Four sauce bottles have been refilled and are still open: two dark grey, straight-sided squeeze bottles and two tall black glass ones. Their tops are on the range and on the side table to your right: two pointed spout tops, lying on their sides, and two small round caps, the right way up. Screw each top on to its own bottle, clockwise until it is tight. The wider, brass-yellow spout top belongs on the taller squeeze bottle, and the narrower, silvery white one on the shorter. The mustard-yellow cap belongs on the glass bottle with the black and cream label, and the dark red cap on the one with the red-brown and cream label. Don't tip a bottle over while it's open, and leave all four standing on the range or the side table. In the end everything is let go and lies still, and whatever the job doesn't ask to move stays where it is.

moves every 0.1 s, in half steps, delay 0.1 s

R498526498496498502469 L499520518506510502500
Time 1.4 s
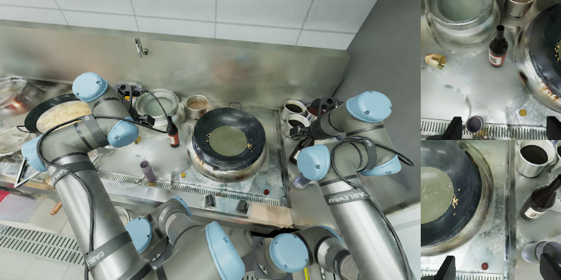C551 R591636365505588547600499491087 L424637379506589546600498491087

R496552494492496502469 L498542534512518503500
R494596490486492503469 L495576562520534501500
R491620488484488501485 L494592576524542497500
R491642486482488501500 L494608590528550491500
R491642484480488501500 L494610590527550489500
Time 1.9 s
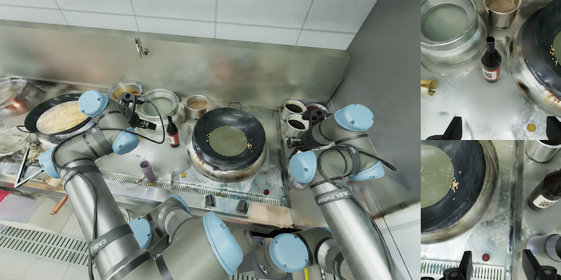C551 R590654363502592539600500497056 L423651390517582554595500469087

R491644484480488501500 L494612592527550485500
R491644484480486499500 L494612590525550485500
R491646484480486499500 L494612590525550481500
R491644484480486499500 L494614590523552481500
R489644484480488499500 L492612590521550479500
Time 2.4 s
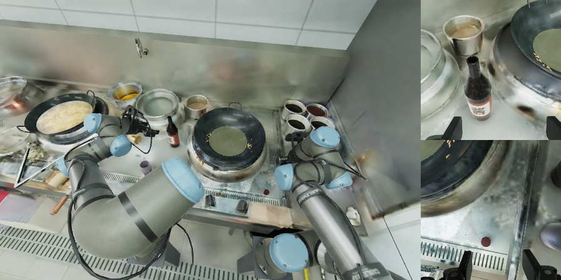C551 R588687360498597524600500507056 L422677411550566556575500434087

R489644484480488497500 L494610590521552477500
R489644484480488497500 L494610588517550475500
R489644484480486497500 L494612590517552473500
R491632484482488497500 L496604582513546475500
R491622486484488497500 L496596574511544475500
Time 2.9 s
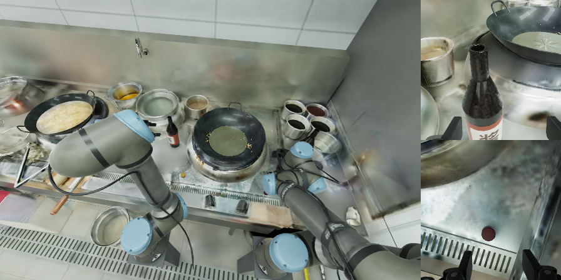C551 R586720356499600508599500517056 L420702432580546538543500410087

R493592488488492499500 L497572556505532482500
R496572490490492498500 L498558544503526486500
R498536496494496500500 L501530522502512492500
R498516498 L500514508502506496500
hold
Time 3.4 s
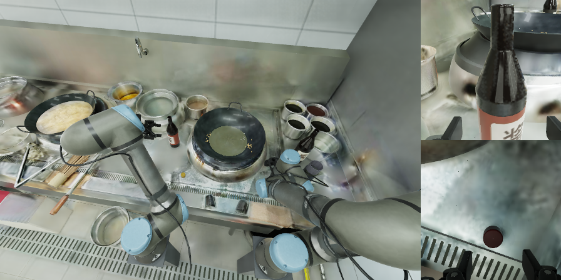C551 R584737354500600500597500523056 L420715443592534521522500403087

hold
hold
hold
R498524502 L526510507
R496548502 L553520512
R496572498 L579530518
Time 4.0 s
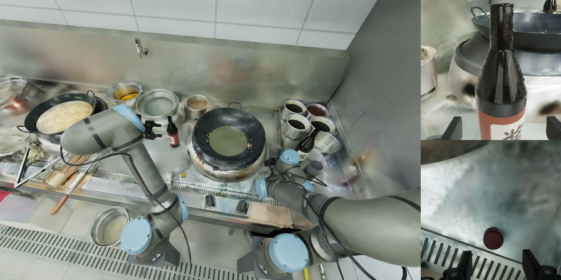C551 R584739355500600500597500523056 L422716443592534521522500403087

R498576496 L583532518
R500568496 L571528517
R500554496 L557520513
R500528498500500500460 L528512507
R500512498500500500460 L514506503
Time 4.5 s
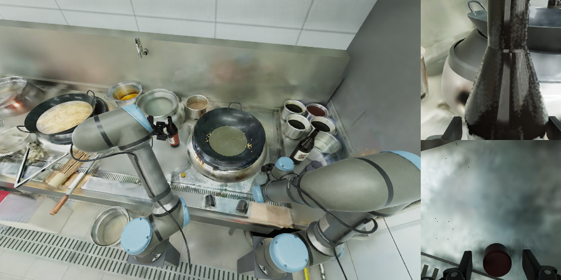C551 R584754355500600500597500523056 L437722446592534521522500403087

R500502498500500500460 L500502500500500500460
R500502498500500500461 L500500500500500500460
R500502498500500500471 L500500500500500500460
R500502498500500498471 L500500500500500500460
R500502498500500498471 L500500500500500500460
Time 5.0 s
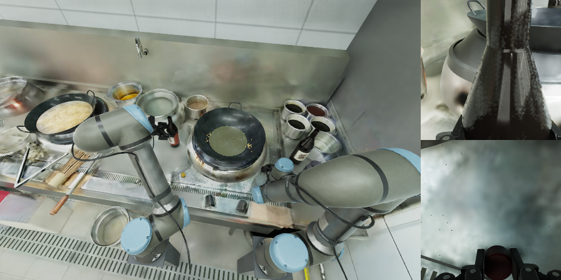C551 R584754355500600500597500522030 L438722447592534521522500403075

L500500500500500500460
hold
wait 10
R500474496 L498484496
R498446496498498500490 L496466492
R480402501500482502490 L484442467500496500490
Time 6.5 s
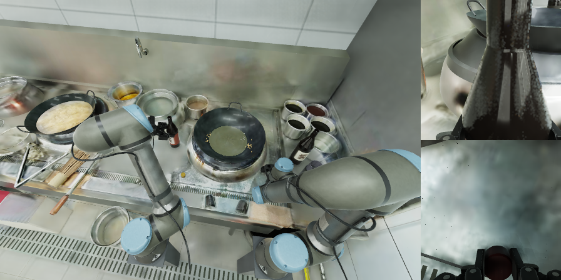C551 R584752354501600500597499523029 L438721446592534521522500402075

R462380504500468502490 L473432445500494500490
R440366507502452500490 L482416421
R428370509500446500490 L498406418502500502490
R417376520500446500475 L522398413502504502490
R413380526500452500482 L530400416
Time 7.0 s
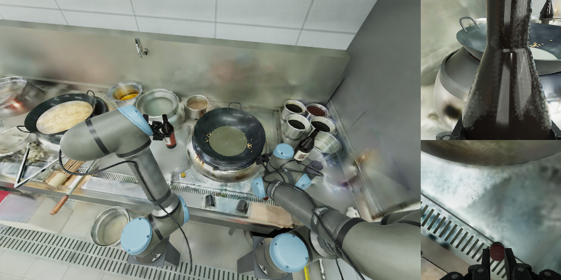C551 R573725355500600499586500551014 L436704431591534522524499403075

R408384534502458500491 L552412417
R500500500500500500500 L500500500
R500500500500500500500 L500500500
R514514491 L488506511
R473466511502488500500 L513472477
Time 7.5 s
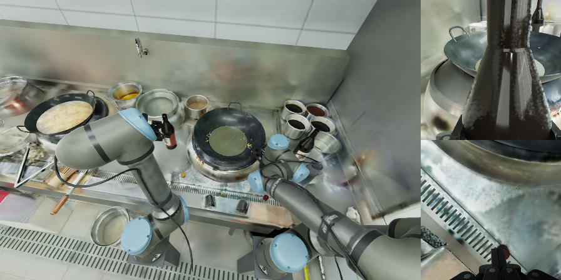C551 R564714358500600499577500564000 L440696423591534521523500403075

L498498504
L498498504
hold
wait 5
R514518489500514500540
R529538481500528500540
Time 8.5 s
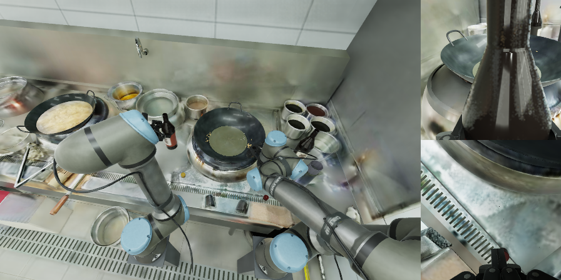C551 R562712358500600500576500565001 L440694422591534521523500403075

R552568465498552500540
R564584459498566500540
R568592455498570500529
R564586459500566500517
R549566468500550500500
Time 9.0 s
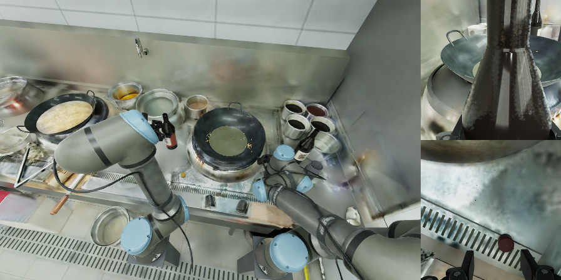C551 R575728350500600499596500527054 L440694422591534521523500403075

R539550474500540500500
R519526487500520500500
R510512494500510500500
hold
hold
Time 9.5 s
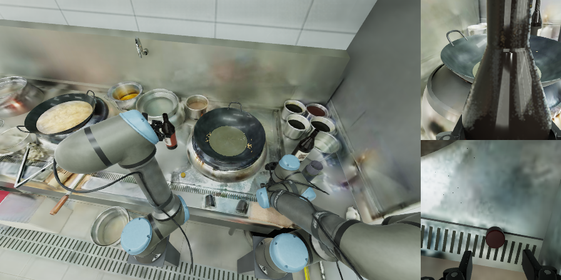C551 R581736346500600500600500505056 L440694422591534521523500403075

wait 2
R500526498
R502552496
R502576496
R502578498
R502570498
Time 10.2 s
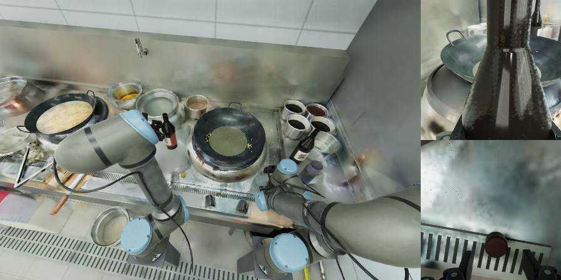C551 R581746346500600500600500505056 L440694422591534521523500403075

R502558498
R500530498500498500460
R500512498500498500460
R500500500500500500460
R500502500500500500461
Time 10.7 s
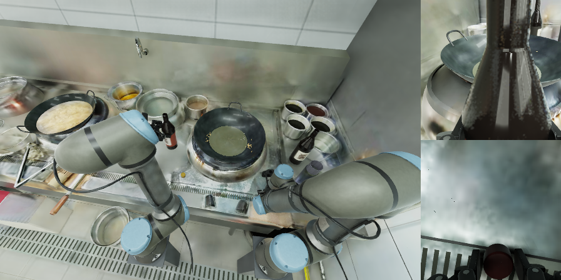C551 R581755346500600500600500505035 L440694422591534521523500403074

R500500500500500500471
R500496500500500500471
R500500500500500500471
hold
hold
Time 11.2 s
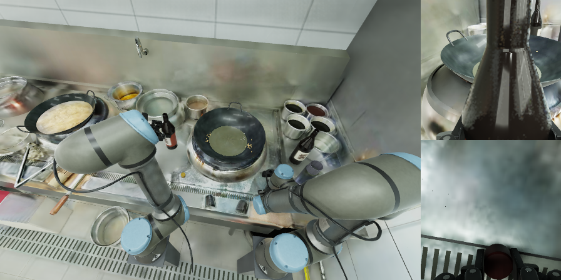C551 R581754345500600500600500505030 L440694422591534521523500403074

hold
R498472502 L508490490
R496444504 L517482479
R479402517500492500490 L536468462500502500490
R461384526500484500490 L550464454500504500490
R440372537502474502490 L560466449
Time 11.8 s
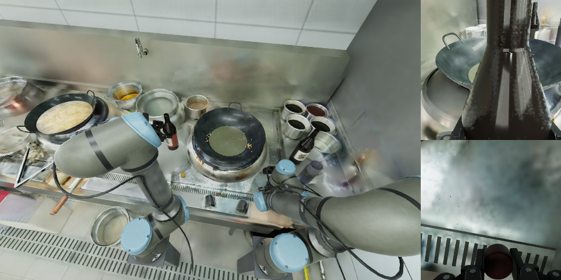C551 R579743347500600499600500508030 L444690417592534521522500403074

R428376541502472502490 L560476453
R422378546500470500490 L550484464
R420378548500470500490 L539488472500498500490
R420380548500468500490 L519492485
R418382548502468500490 L508496494
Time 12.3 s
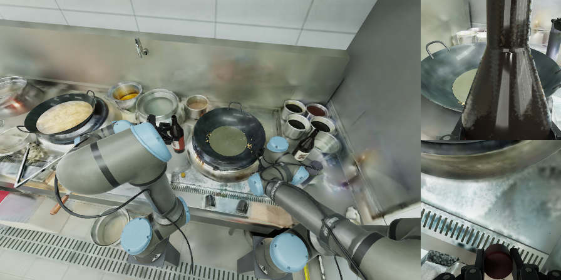C551 R563715356500600499595500530030 L456685409592534520522499402074

R412386548500468500490
R410390548500468500490
R404396551500466500490
R402400551500466500490
R398404555500466500490
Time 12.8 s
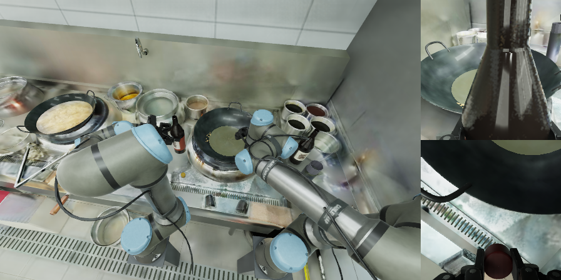C551 R542689368500600500585500553030 L456685408592534520522499402074

R396408555500466500490
R390412555500464500490
R388416555500464500490
R387422557500464500490
R385426558500464500490
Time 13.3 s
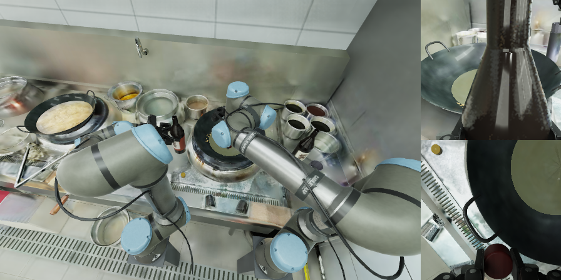C551 R518669381500600500566500575030 L456685408592534520522500402074

R381432556500462500490
R379434556500460500490
R375440556500456500490
R373444556500454500490
R370452554500452500490
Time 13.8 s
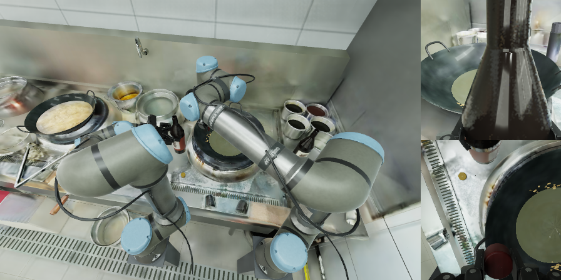C551 R490653394500600500540500592030 L456685408592534520522500402074

R370454552500450500490
R378464548500452500490
R388470543500456500490
R415482532500466500490
R433486523500472500490
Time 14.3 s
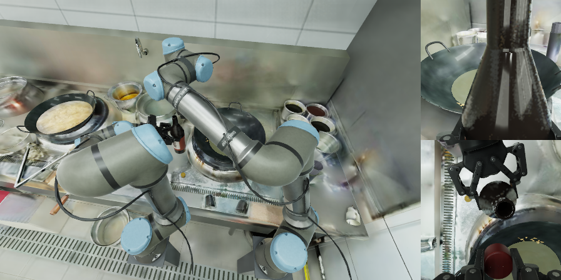C551 R462644405500600500504500600030 L456685408592534520522500402074

R466494510500486498490
R484498505500494500490
hold
hold
R502496500
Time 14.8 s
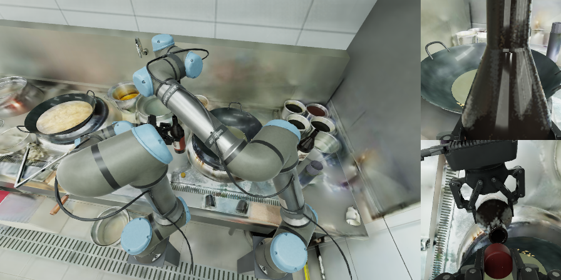C551 R456643407500600500495500600030 L456685408592534520522500402074

R502496500
R502498500
hold
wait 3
R492510500
R484518503
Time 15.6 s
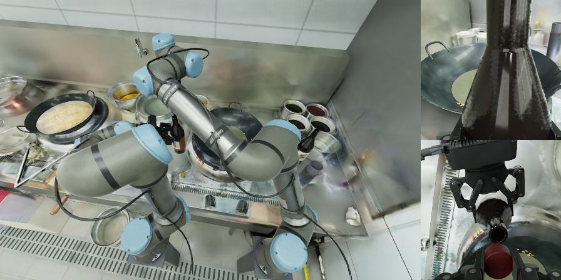C551 R456643407500600500495500600030 L456685408592534520522500402074

R480520503
R480520503
R486520501
R492520500
R496524498
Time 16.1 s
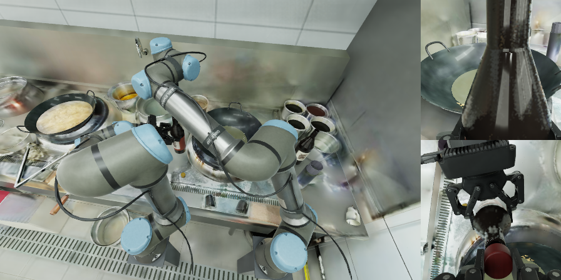C551 R453647408500600500495500600030 L456685408592534520522500402074

R498522498
R498524498
R498524498
R500522498
R500518498
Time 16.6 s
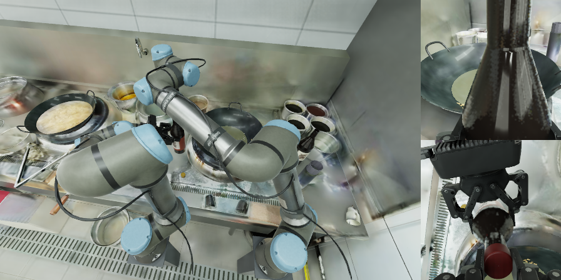C551 R453652408500600500495500600030 L456685408592534520522500402074

R500512500
R498512500
R498512498498550496490
R498512498498600498490
R498512498498636498490
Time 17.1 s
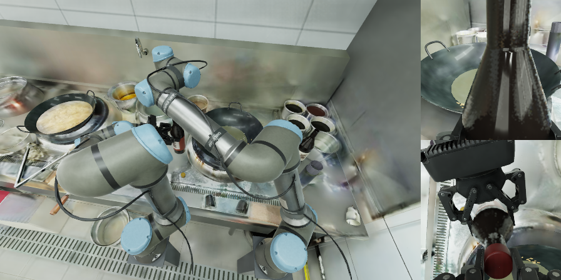C551 R453653408499600500512500599030 L456685408592535520522500402074

R498512498498634498490
R500510498498636498490
R500510498498636498490
R500510500498636498490
R500508500498634498490
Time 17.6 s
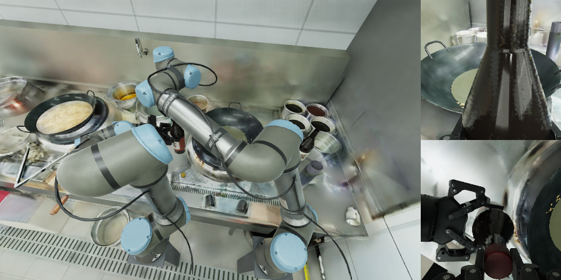C551 R452654407500600500594500535030 L456685408592535520522500402075

R498506500500586500490
R500504500500536500490
hold
hold
hold
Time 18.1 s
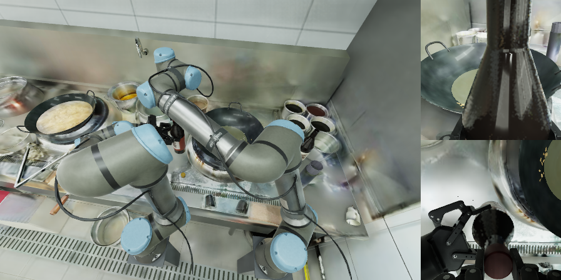C551 R452655407500600500599500488030 L456685408592534520522500402075

hold
R498502500500538500490
R498502500500576500490
R498502500500604500490
R498502498500602500490
R498502498500564500490
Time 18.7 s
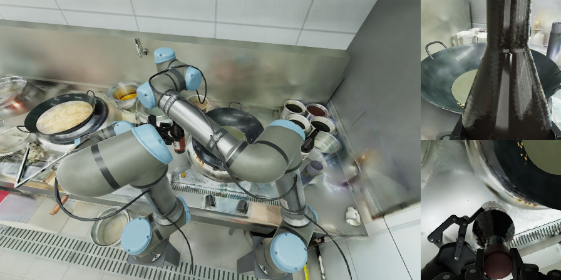C551 R452655407500600500583500444030 L456685408592534521522500402075

R498500498500526500490
R500500500
hold
R498502500500538500490
R498502500500576500490
R498500500500604500490
